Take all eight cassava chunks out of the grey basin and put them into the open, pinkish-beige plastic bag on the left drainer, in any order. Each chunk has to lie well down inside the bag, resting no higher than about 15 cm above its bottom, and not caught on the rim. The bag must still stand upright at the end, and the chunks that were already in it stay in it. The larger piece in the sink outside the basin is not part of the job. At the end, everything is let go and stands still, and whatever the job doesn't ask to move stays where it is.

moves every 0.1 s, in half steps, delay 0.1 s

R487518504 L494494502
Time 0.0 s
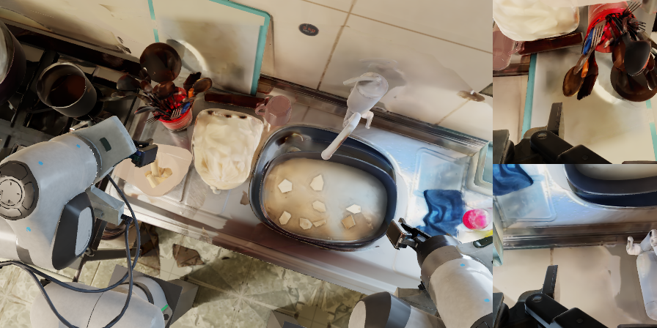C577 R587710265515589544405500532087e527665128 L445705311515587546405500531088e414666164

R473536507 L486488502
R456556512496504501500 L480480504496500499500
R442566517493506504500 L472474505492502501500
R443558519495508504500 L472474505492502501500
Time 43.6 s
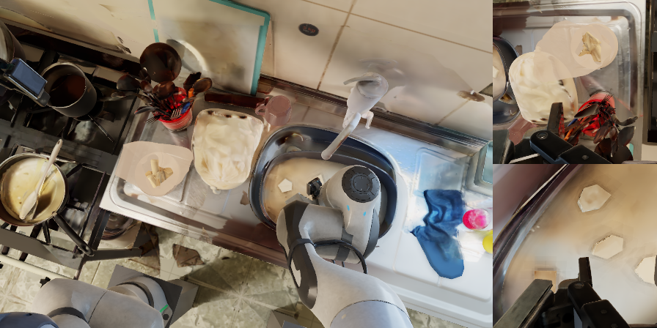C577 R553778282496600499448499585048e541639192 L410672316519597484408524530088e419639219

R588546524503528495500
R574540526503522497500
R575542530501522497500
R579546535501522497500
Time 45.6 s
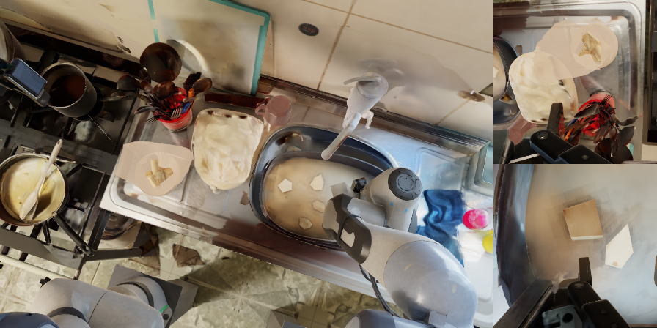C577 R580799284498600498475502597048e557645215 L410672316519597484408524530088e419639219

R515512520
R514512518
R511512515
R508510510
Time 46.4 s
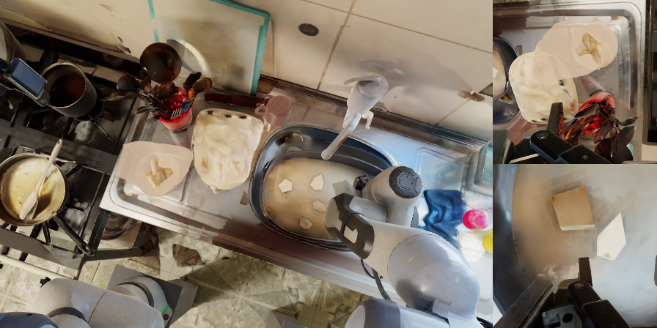C577 R582801287500600499475500597048e559647218 L410672316519597484408524530088e419639219

R497494499
R499494498
R499494498
R501494497
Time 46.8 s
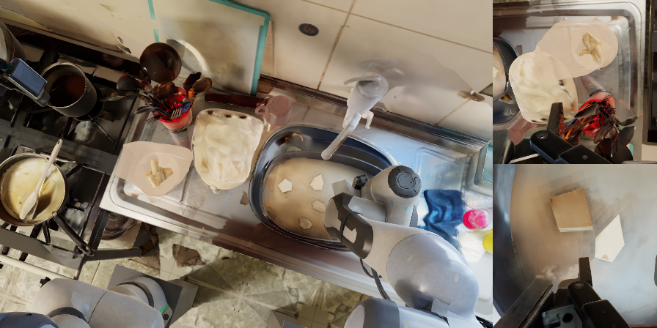C577 R582801287500600500475500597048e559647218 L410672316519597484408524530088e419639219

R501494497
R499494498
R499494498
R499494496
R499496496
R499498496
R498498494
R498500494
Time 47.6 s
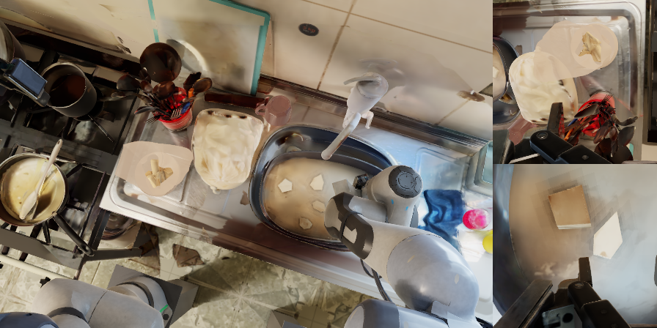C577 R582800287500600500475500597048e559647218 L410672316519597484408524530088e419639219

R498500494
R498500492
R501522491498502501500
R504540492
R507552496500504500500
R507550502
R504554507
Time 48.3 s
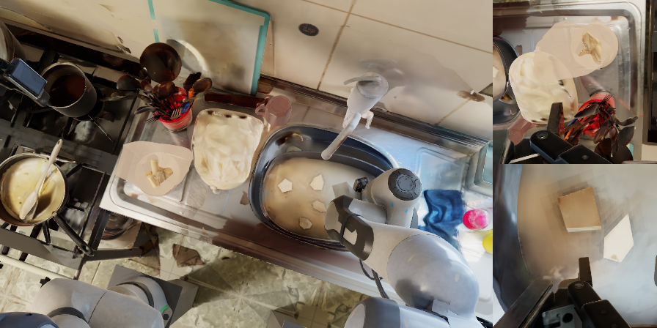C577 R582803285500600499476501597048e560647219 L410672316519597484408524530088e419639219

R502552508
R501550510
R502546512
R502540514
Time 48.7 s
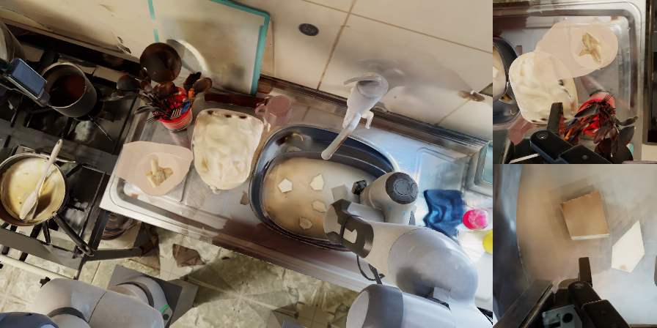C577 R582808284500600499476501597048e561649222 L410672316519597484408524530088e419639219

R505538515
R506536517
R506538517
R506536519
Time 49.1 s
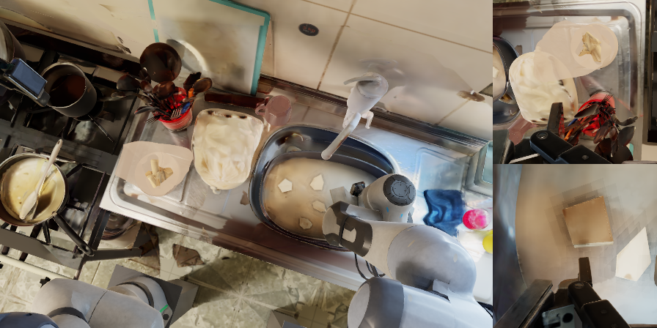C577 R582810284500600499476501597048e562651224 L410672316519597484408524530088e419639219

R506532519
R506528519
R508524518
R508522518
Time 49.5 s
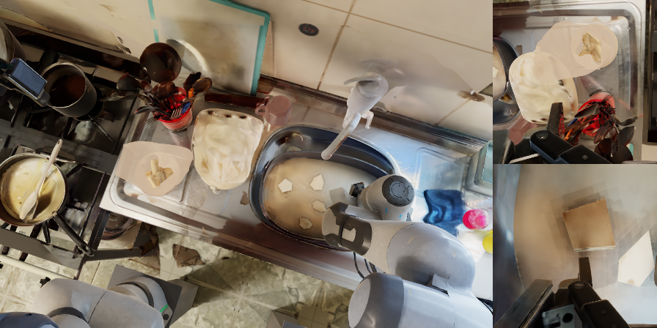C577 R582812284500600499476501597048e563652226 L410672316519597484408524530088e419639219

R507520516
R504516511500502500460
R502510506500502500460
R501502502500500500460
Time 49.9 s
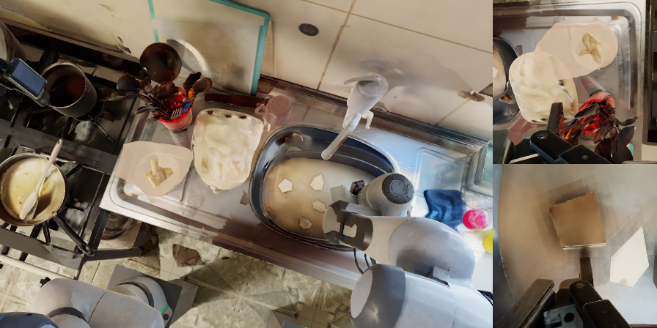C577 R583815286500600499477500597031e564654228 L410672316519597484408524530088e419639219

R500496500500500500468
R499494498500500500475
R499494498500500500475
R499494498500500500475
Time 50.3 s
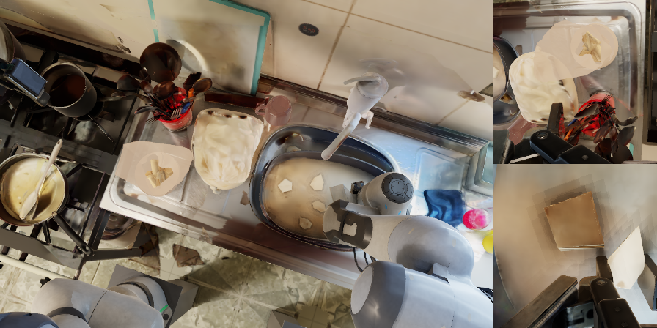C577 R583815286500600500477500597025e564654229 L410672316519597484408524530088e419639219

R499494498
R499494498
R499494498
R499494498
R499494498
R499494498
R499494498
R499496496
R498498494
R496500495
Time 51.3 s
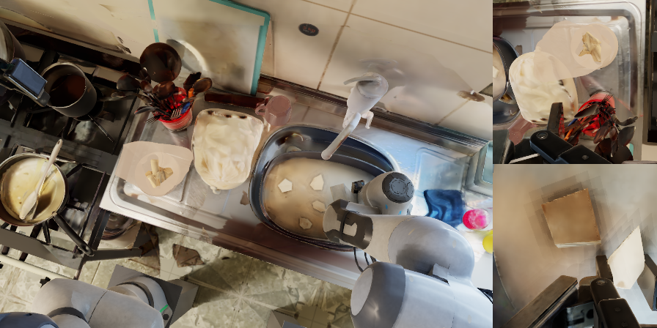C577 R583814287500600500477500597024e564654229 L410672316519597484408524530088e419639219

R496500493
R496500493
R496500495
R497500497
hold
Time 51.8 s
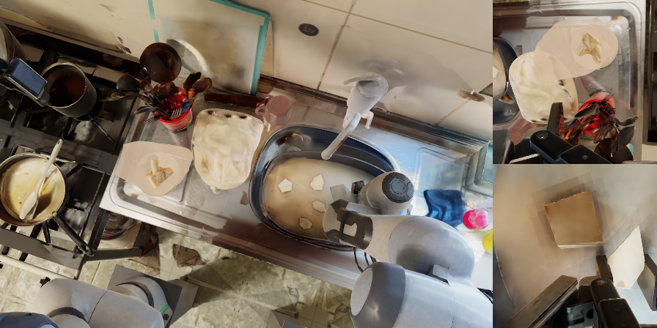C577 R583814286500600499477501597024e564654228 L410672316519597484408524530088e419639219

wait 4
R498478501
R498458501
R498426501
R497402499
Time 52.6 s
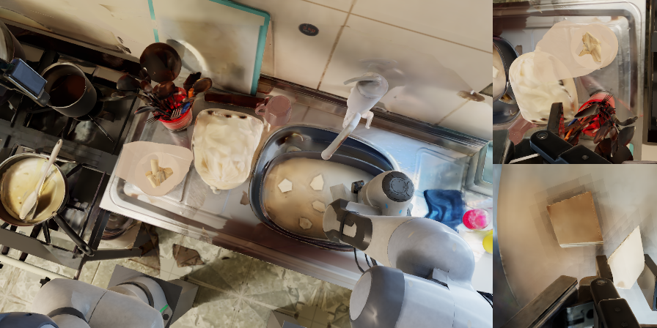C577 R582811287500600499477501597025e562651225 L410672316519597484408524530088e419639219

R475382493503494501490
R452372488503486501490
R419378482503474503490
R395386480503464503490
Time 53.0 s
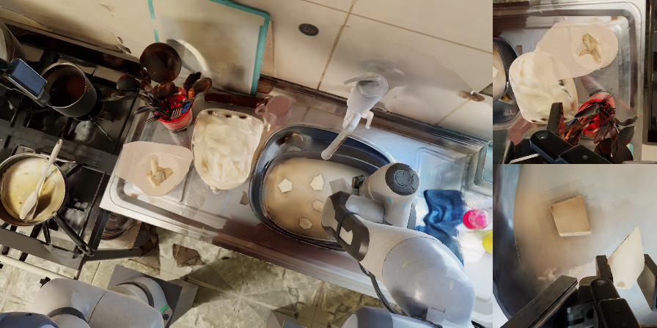C577 R576793286500600498472501596025e554644211 L410672316519597484408524530088e419639219

R380398480506458504490
R372406481506454504490
R372412487506454504490
R372412493506452504490
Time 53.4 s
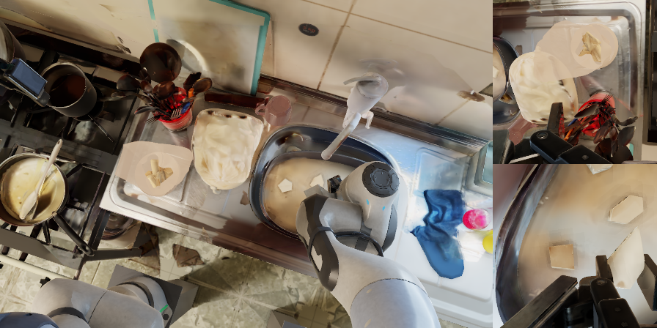C577 R557779283498600499452500588025e543639194 L410672316519597484408524530088e419639219

R373412504506452504490
R373410512506452506490
R373410523506452506490
R371408536507452508490
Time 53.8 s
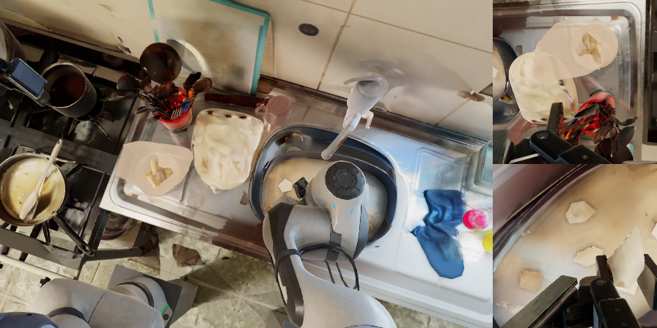C577 R538766282497600500432498574025e538639181 L410672316519597484408524530088e419639219

R368406547505452509490
R366406554503450510490
R366408559503450510490
R364408561501450510490
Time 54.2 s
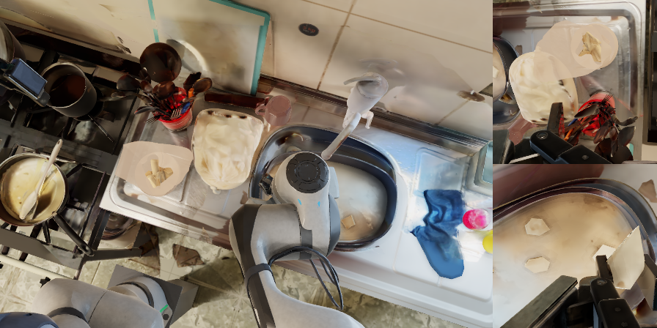C577 R519753285496600501417496555025e536639176 L410672316519597484408524530088e419639219

R362412562502452512490
R359414563500452513490
R369434564497456511490
R379450562497460511490
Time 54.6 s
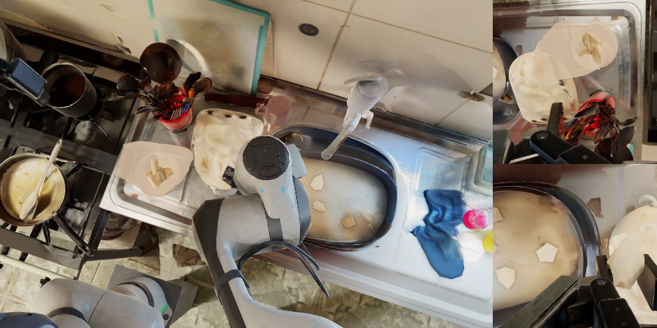C577 R500739289494600503406494534025e536639177 L410672316519597484408524530088e419639219

R390464563495464510490
R417480556495474510490
R417494556496474508490
R414504559496472508490
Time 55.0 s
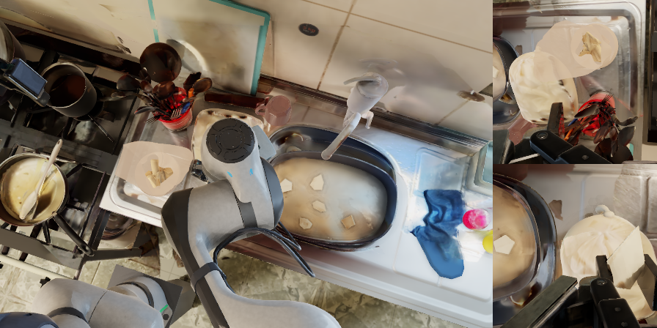C577 R488734293491600501403491521024e536639184 L410672316519597484408524530088e419639219

R402510561498468507490
R418510558497474505490
R417520561499474504490
R414528564499474504490
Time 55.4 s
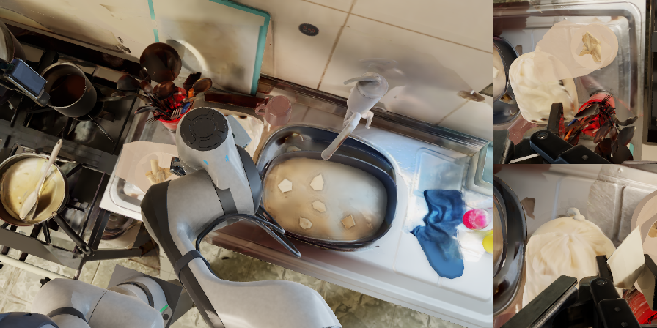C577 R476735296490600499401490509024e535640192 L410672316519597484408524530088e419639219

R407534568502472506490
R418530565502476506490
R416538565500482506490
R415544568500486506490
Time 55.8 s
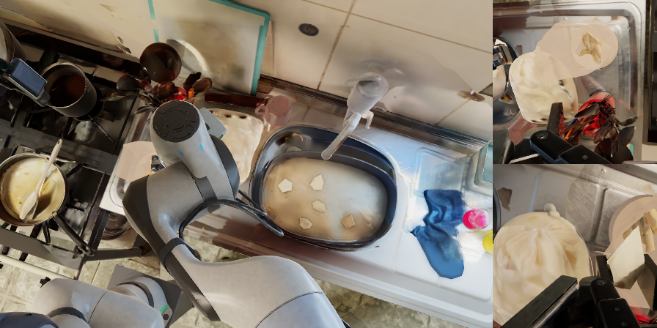C577 R466739299491600498400491498024e533641202 L410672316519597484408524530088e419639219

R407550568502488508490
R419544562502492506490
R422556559500496506490
R426566558
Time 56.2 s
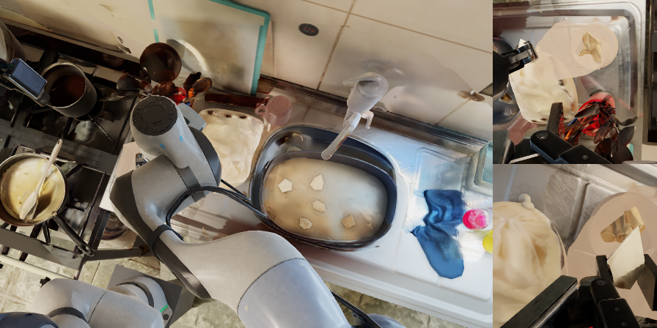C577 R457745302490599498401490492024e531644211 L410672316519597484408524530088e419639219

R424578556
R435566553
R446578547
R457586543
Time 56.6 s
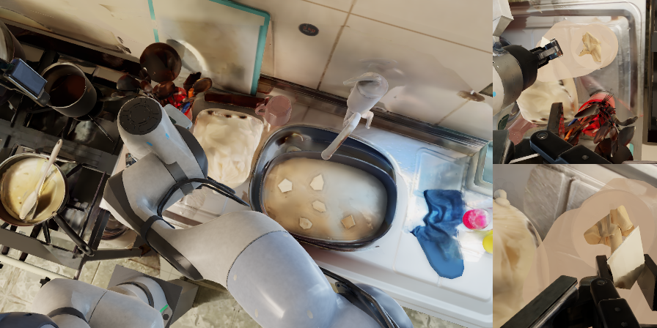C577 R450754304490599497401489491024e529648220 L410672316519597484408524530088e419639219

R465598541
R471584539
R474590536
R475596533
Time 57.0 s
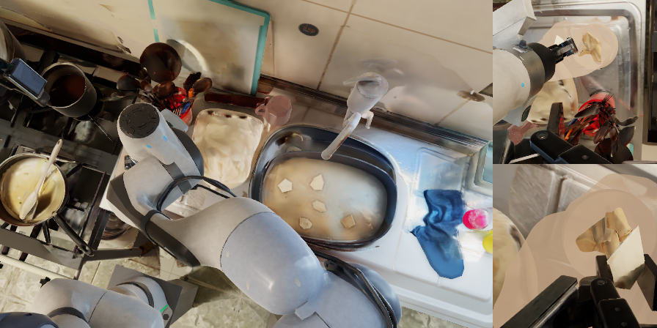C577 R447765305489599496401489491024e527652226 L410672316519597484408524530088e419639219

R474604531
R478590528
R479590526
R481582527
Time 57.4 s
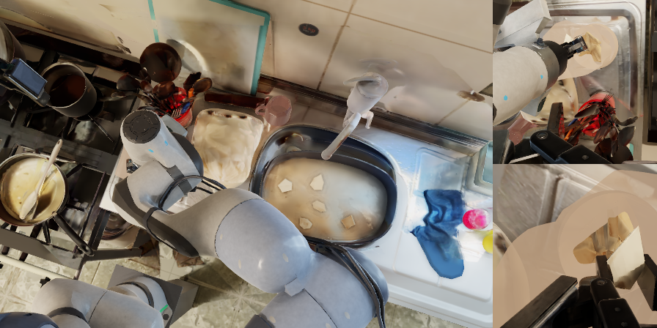C577 R445776306489599496401489491024e525656231 L410672316519597484408524530088e419639219

R483576526
R483570526
R485564526
R485556526
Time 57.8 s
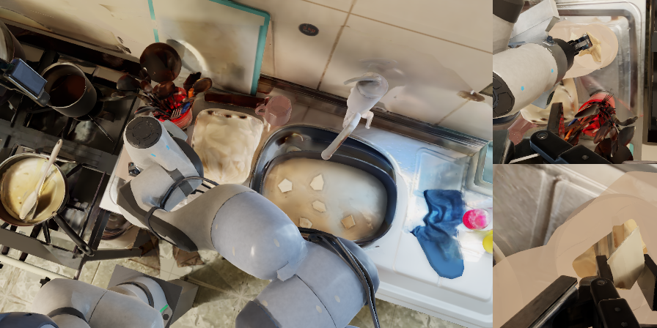C577 R444784306489599496401488491024e523659235 L410672316519597484408524530088e419639219

R485550526
R487544525
R488542527
R488542527
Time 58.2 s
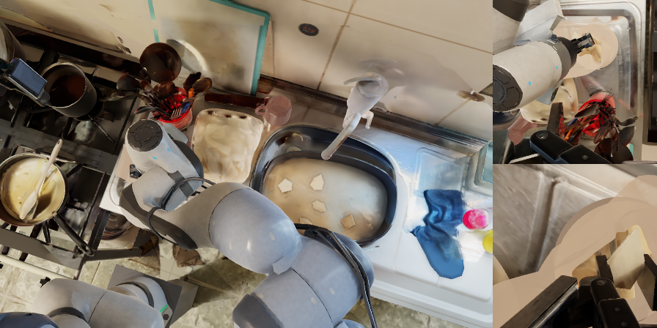C577 R443788305489599496401488491024e522661237 L410672316519597484408524530088e419639219

R488542527
R488540527
R488536527
R488532527505502503517
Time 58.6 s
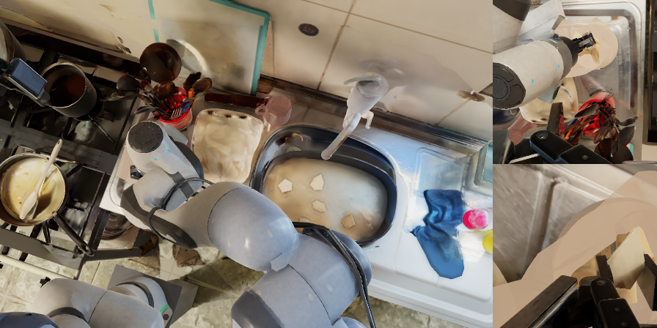C577 R443790305489599496401488491024e522662237 L410672316519597484408524530088e419639219

R488530527505502503517
R488528527503502503517
R490526522501502502510
R491518518
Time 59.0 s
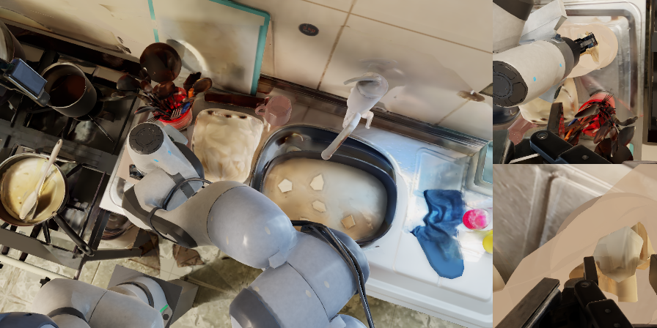C577 R443792307488599498401488492041e521663239 L410672316519597484408524530088e419639219

R494510513
R496502506
R498496501
R501494497
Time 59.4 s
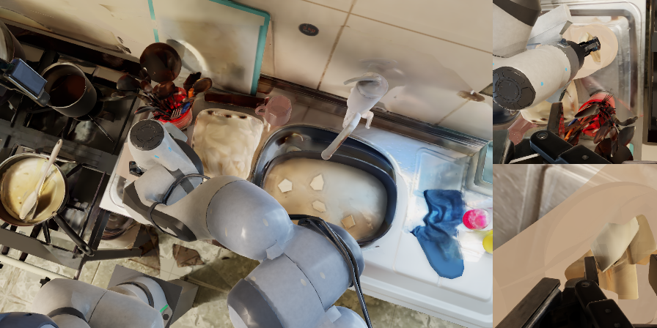C577 R441794309487599498401487492041e520665241 L410672316519597484408524530088e419639219

R503494497
R505496496
R505496496
R505496496
R505496496
R505496496
R505496496
R505496496
R505496496
R505496496
R505498496
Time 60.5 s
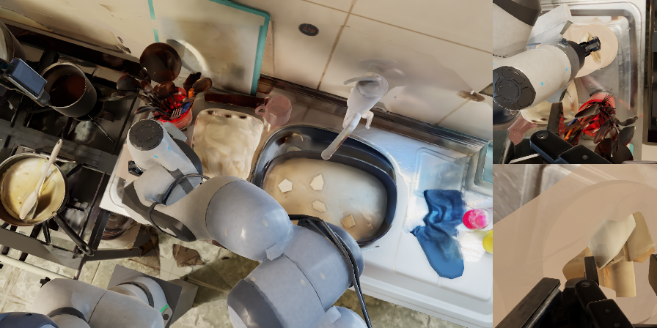C577 R441793309487599498401487492041e520665241 L410672316519597484408524530088e419639219

R505500496
R504500494
R503500495
R501500497
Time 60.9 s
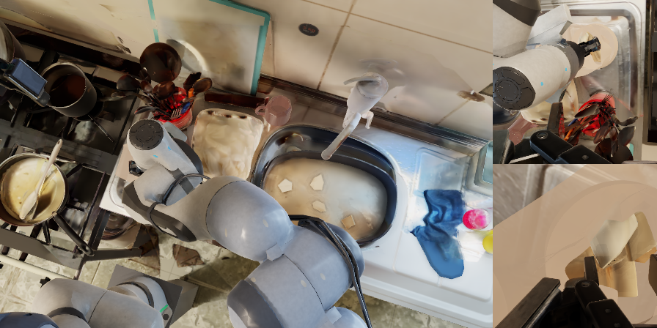C577 R442793309488599498401488492041e521665240 L410672316519597484408524530088e419639219

R501498497
hold
hold
hold
hold
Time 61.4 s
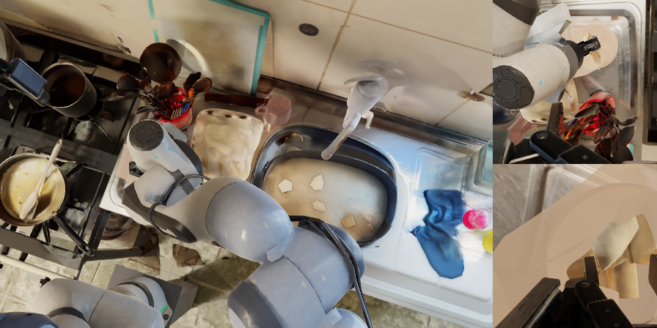C577 R442793309488599498401488492041e521664240 L410672316519597484408524530088e419639219

hold
R503474501
R505446503
R511404501500500500521
R514372498501500502521
R513348494499500503520
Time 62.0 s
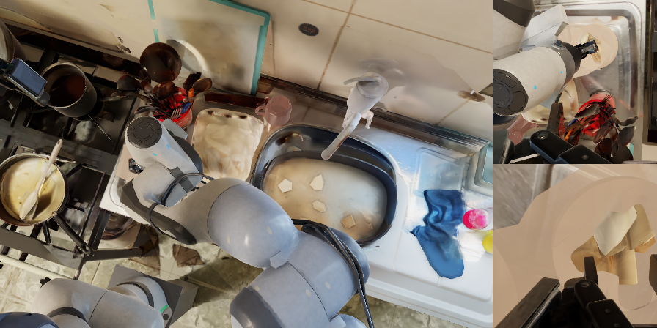C577 R444784310489599499401489493054e523660236 L410672316519597484408524530088e419639219

R516340491497498503507
R533348485
R549360482497496505500
R566402476497496505500
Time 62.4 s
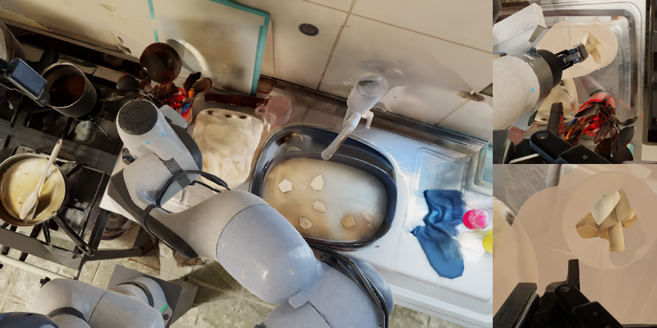C577 R448759310490599499401490494062e527651225 L410672316519597484408524530088e419639219

R579440470497498505500
R585470464
R559488468
R559496468499504503500
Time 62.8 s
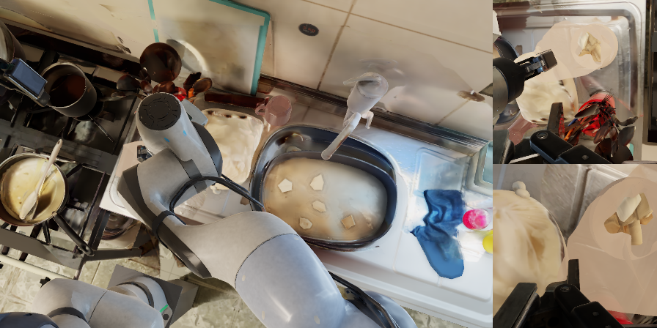C577 R462751306490599499401490495062e532645214 L410672316519597484408524530088e419639219

R562500469499510503500
R572502468499516503500
R558500479501512504500
R561502480501516504490
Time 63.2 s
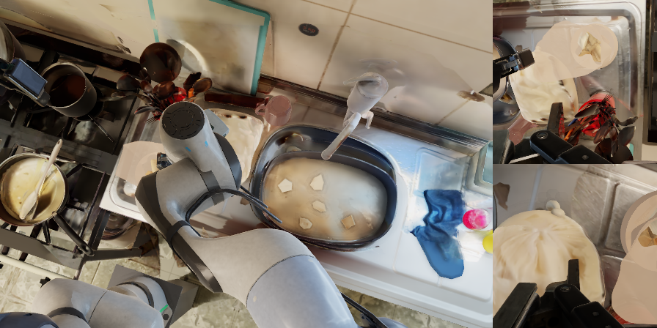C577 R473752301492600497400492503062e534642207 L410672316519597484408524530088e419639219

R563506481501518504490
R571510479501522504491
R554508486503520503500
R556510486503522503500
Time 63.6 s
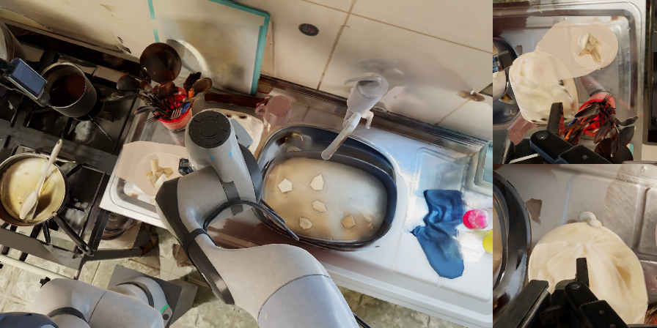C577 R484755297493600497401494512051e535641201 L410672316519597484408524530088e419639219

R558512485503524503500
R568516482503526503500
R553512489503520503500
R555514488505522503500
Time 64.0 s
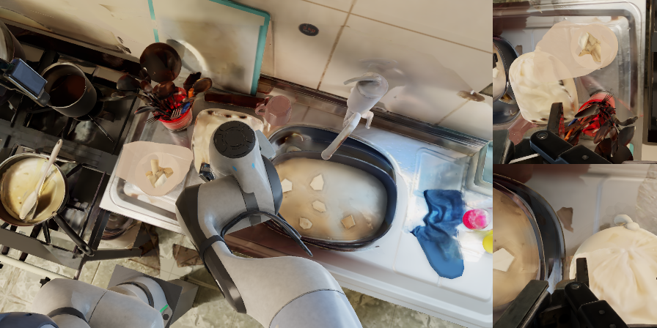C577 R495758294494600496403495524051e537640196 L410672316519597484408524530088e419639219

R555518488505524503500
R565524487504526501500
R550518492503520503500
R554518493503522503500
